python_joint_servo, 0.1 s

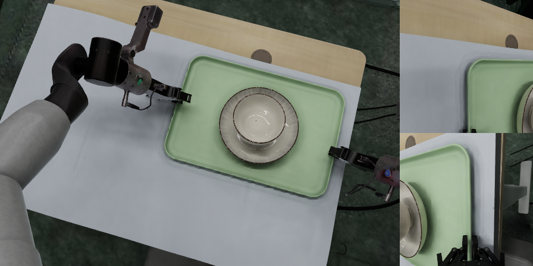R joints 40 38 -71 -62 104 37 -1, 466 -145 18, 26 56 -79, 0 -82 -58, 7. L joints -48 37 73 -46 -94 50 -10, 492 234 19, 18 -48 -86, 0 -87 49, 7. Camera 151 82 1076, 25 7 -96, 27 -96 0
right.servo_j([0.691, 0.669, -1.231, -1.090, 1.813, 0.640, -0.024])
right.gripper.move(0.007)
left.servo_j([-0.836, 0.643, 1.269, -0.799, -1.640, 0.872, -0.182])
left.gripper.move(0.007)

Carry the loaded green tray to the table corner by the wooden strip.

right.servo_j([0.695, 0.677, -1.228, -1.104, 1.823, 0.646, -0.035])
right.gripper.move(0.020)
left.servo_j([-0.844, 0.646, 1.267, -0.806, -1.640, 0.881, -0.187])
left.gripper.move(0.020)
